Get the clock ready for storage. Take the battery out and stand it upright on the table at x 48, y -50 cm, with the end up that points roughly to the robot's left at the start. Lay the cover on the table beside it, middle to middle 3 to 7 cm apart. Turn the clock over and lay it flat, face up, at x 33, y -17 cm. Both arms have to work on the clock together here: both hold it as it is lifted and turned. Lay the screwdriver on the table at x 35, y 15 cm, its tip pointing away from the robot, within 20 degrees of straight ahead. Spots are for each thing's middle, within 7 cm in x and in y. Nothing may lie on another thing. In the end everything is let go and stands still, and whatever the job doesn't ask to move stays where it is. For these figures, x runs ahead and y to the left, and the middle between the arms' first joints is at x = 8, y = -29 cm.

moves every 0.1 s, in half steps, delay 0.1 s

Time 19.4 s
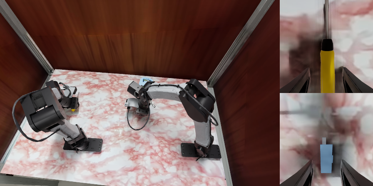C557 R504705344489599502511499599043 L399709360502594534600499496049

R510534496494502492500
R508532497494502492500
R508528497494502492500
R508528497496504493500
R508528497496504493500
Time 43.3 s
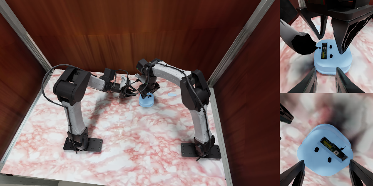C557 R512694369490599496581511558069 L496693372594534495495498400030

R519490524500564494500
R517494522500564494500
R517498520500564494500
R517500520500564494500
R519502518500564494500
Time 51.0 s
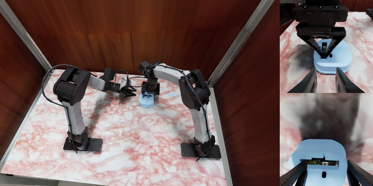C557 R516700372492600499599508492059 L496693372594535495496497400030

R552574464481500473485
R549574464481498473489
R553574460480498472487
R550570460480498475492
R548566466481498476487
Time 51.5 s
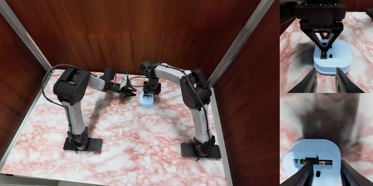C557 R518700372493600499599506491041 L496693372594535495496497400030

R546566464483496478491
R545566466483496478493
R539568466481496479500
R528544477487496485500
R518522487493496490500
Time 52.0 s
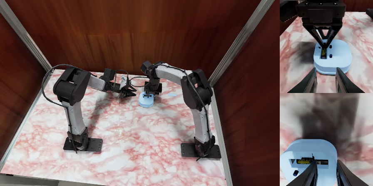C557 R519700372494600499599506490031 L496693372594535495496497400030

R510506493497496494500
R500484503501496501500
R500480503
R500474503
R500472503
R497472506
R492472509506496503514
R486474511506496503514
R482474513507496504539
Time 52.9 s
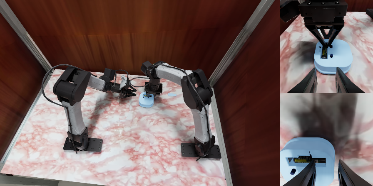C557 R520700371495600497599504490040 L496693372594535495496497400030

R478474514507496504532
R475476514507498504515
R473478516507498504500
R473480516507498504500
R473480513507498504500
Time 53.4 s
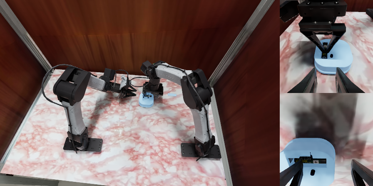C557 R520700371495600497599504490074 L496693372594535495496497400030

R473478513507496504500
R475478512507496504500
R476478513507496504500
R475478512507496504500
R476478510506496503500
R480480509506496503500
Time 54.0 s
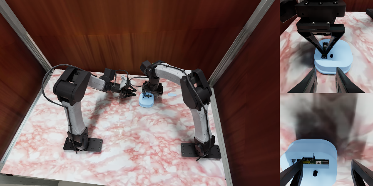C557 R519699372495600498599505490074 L496693372594535495496497400030

R490488504
R497496503
hold
hold
hold
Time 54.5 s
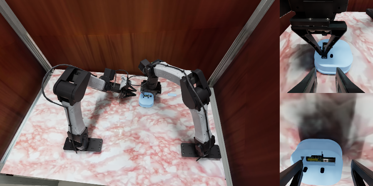C557 R517697373494600500599506492074 L496693372594535495496497400030

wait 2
R497502494 L511508497500504500500
R496506490499502501500 L524516493500508500500
R497506489 L521516493500508500500
R501508490 L518514496
R503510491 L517510503
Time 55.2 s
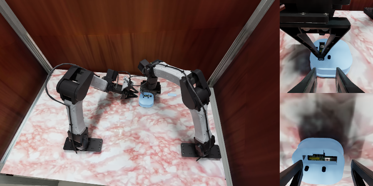C557 R516697372494600500599506492074 L499696371593535491492495400030

R503512491 L520512503
R503512491 L520514500
R503514491 L513510501
R504516490 L509510503
R504518490 L507510504
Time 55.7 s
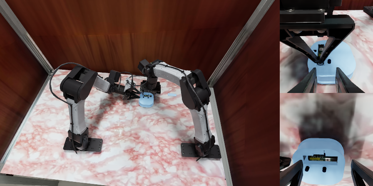C557 R516697373493600501599507491074 L503697370594534490490498401030

R506520489 L506510503
R507522487 L506508503
R508524486 L501506504
R508526486 L500506503
R508528486 L500504503
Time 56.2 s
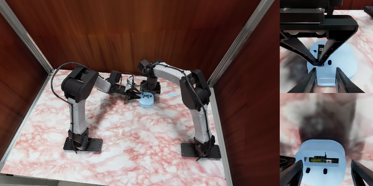C557 R516698373493600502599507491074 L504698370594534490490497400030

R508528486 L500504503
R508526486 L500504503
R508524486
R508522486
R507522487
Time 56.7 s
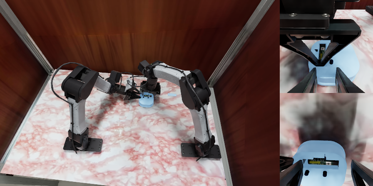C557 R516699373493600502599507491074 L504699371593535491492497400030

R506516489
R501508493
R500504494
R500504494
R501504496
R497500497499500499495
R492498500499498499495
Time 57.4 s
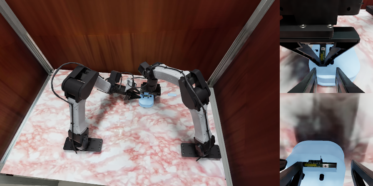C557 R516701372494600500599506491074 L504699371593535491492497400030

R492498500499498499494
R492498503500498500494
R493498504500498500494
R496498504500500500494
R497496503500500506494
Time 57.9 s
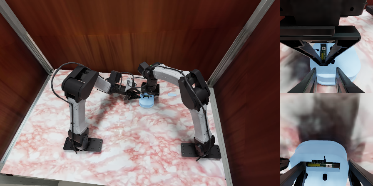C557 R515701372493600500599507491064 L504699371593535491492497400030

R497494503500500511494
R499492501502500521494
R500490500502498530494
R500486497499498538495
R500486497499498544495
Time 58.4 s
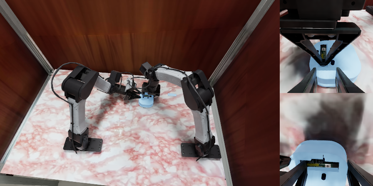C557 R515700372485599503598515491061 L504698371594534491491498400030

R500484497499498547507 L499504499
R501484496498496545500 L497504500
R501484496498496545500 L497504500
R504484496498496545500 L497504500
R506486494499496544500 L499504499
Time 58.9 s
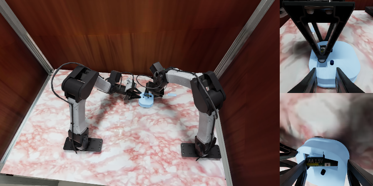C557 R516698372459591506591541491062 L504698371594534491491498400030

R506486494499496544500
R507488493500494542500
R510488493500494542500
R510490493502494541500
R513492490502496541500
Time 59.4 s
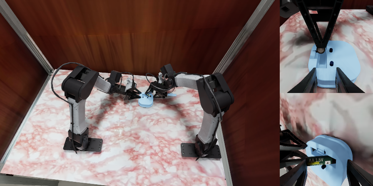C557 R517697372435575507575566492061 L504699371593535491492497400030

R510494490502496527500
R507496490499496513500
R506496491
R507496493
R506496494
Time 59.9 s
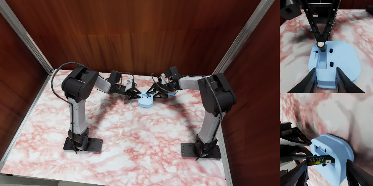C557 R518696372425566508565575493060 L504699371593535491492497400030

R506496494
R506496494500498503507
R506498497
R504498499
R504498501
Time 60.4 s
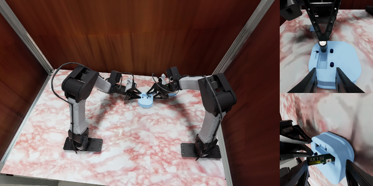C557 R518696371423564506564577494058 L504699371593535491492497400030

R503498503501502499507
R503500503
R503500503
hold
R503500503
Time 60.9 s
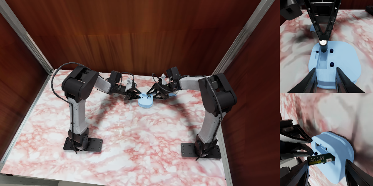C557 R518696371423564506564577494056 L504699371593534491491497400030

hold
R503500503500502497507
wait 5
R501500504
R500500506
R500500506
R500500506 L501494507500504500522
R500500506 L506488514500510500522
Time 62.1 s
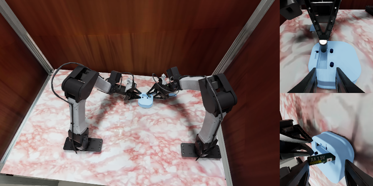C557 R519695371423564506564577494055 L504699370593534490491497400035

R499500504 L512482520504510499511
R499500504 L519482527511504497500
R499500504 L527486524513502496500
R500500503 L538484521511502494500
L547486515507504496500
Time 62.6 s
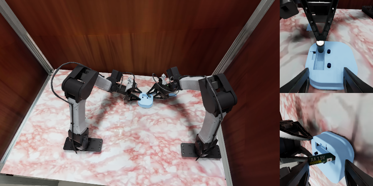C557 R519695371423564506564577493055 L505698370592536487488495401051

L545488514504502496500
L538486518504502496500
L534486519
L533486518503500494500
L534486517503502494500
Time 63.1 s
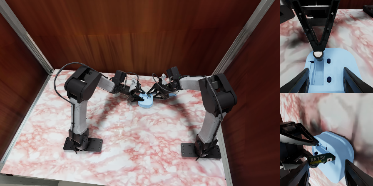C557 R519695371424564506564577493055 L510698369592537487487496401051

R500500503501500499507 L528486517503502494500
L528486517503502494500
L530486518503502494500
L528486517504502496500
L524486518506502494500
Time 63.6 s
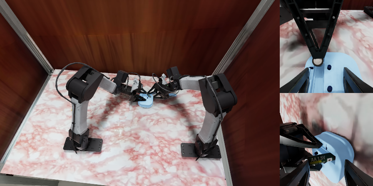C557 R519695371424564506564576493054 L513698369592537487488495401051

L520486520506502494500
L519486518506502494500
L517486517504502493500
L517486517504502493500
L514486514503502494500
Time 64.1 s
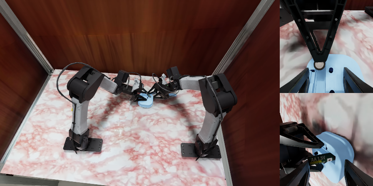C557 R519695371424564506564576493054 L514698370592536487488496401051

L509488508
L506492503
L501496499
L501498499
L501496499
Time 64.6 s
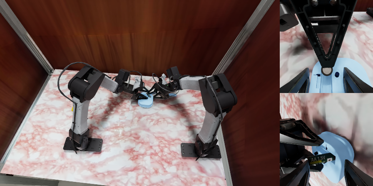C557 R519695371424564506564576493054 L515697371593535488488497401051

hold
hold
hold
hold
L500498500501502501488
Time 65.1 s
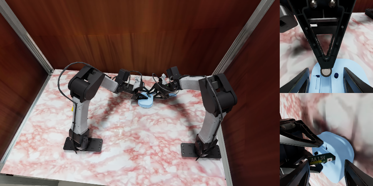C557 R519695371424564506564576493054 L515697371593534487487497401051

L501496501501502501488
L500496500501502501494
hold
hold
hold
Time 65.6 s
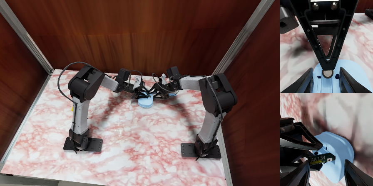C557 R519695371424564506564576493054 L516696371593534486487497401040

hold
hold
L500498500501500499467
L500498500501500499467
L500498500500500500486
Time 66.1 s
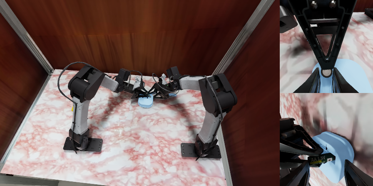C557 R519695371424565506564576493054 L515697371593535486486497401017

L499498501500500500495
L499498501500500500495
L499498501500500500495
hold
hold
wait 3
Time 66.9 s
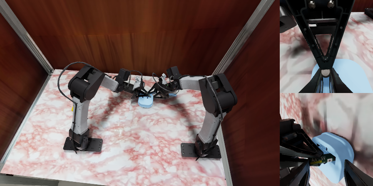C557 R519695371424565507564576493053 L515697371593535486486497401013

hold
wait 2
R500502497500498500529
R500502497500498500529
R494496494500496506515
R489492492499494510500
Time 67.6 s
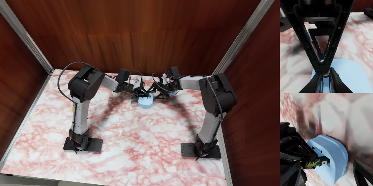C557 R520697372427568509568573492081 L515697371593535485485497401013

R489492492499494510500
R489492492499494510500
R500486492500494508500
R513480493499496507500
R530470493
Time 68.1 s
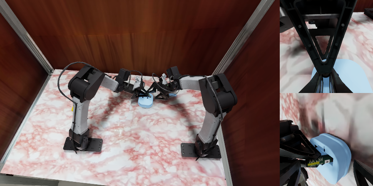C557 R520696371425566507566575493081 L515697371593535485485497401013

R545456497
R538446501521490507516
R526440505541480509516
R518446496548472511508
R518458481548470511500
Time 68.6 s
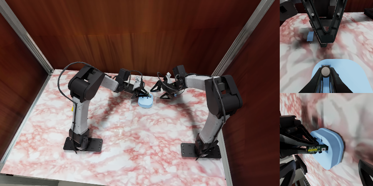C557 R526691370424564507564576500097 L515697371593535485485497401013

R517466474550470509500
R514466474552470509500
R511466474554470511500 L497492500
R511466474552470509500 L494484500
R511470472552470509500 L487470502
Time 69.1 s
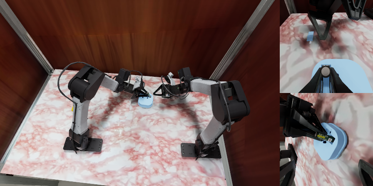C557 R529687365419558510557575534097 L515697371592535485485496401013

R508470472554470508500 L484456504
R507470470554472508500 L482442510507500496490
R507470470554472508500 L480436512508500494490
R507472470554474508500 L513446521506492506490
R505474469554474508500 L548460531500486517490
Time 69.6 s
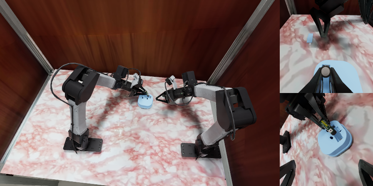C557 R531684360415551512546561565097 L512690371592536485486494401013

R503476469550476507500 L571480542499476527490
R503476472547478507500 L584496537497472531490
R503478477540482505500 L567514535493470530490
R501480476537484505500 L564530540492466531490
R501482476540484505500 L566548545489462534490
